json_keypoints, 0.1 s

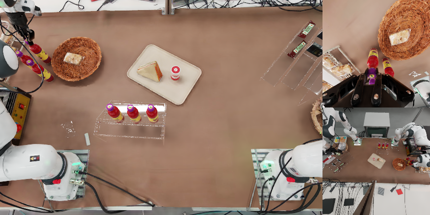R 622 222 189, -30 18 -94, -52 -86 1, 29. Camera -34 -499 1008, 33 3 -94, 0 -100 -3
{"arm": {"points": [658.0, 200.6, 301.8, 634.7, 242.6, 189.2, 609.4, 200.8, 189.5]}}

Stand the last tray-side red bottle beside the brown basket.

{"arm": {"points": [657.6, 200.7, 298.1, 627.0, 231.1, 185.6, 616.6, 214.0, 185.6]}}
